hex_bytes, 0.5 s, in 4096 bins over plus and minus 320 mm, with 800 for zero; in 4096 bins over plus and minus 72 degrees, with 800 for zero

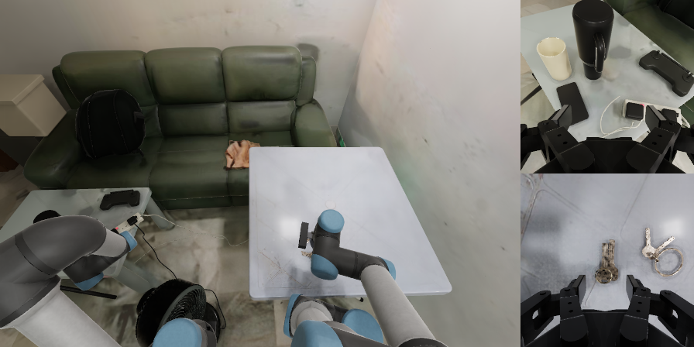R 217 937 335, 0 100 1, 23 -1 97, 47. L -803 968 400, -52 73 45, 58 -8 81, 85. Camera 1259, 0 78 62, 100 0 0

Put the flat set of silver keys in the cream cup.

8008027FD8008008007177C455CAA47A08EA899004
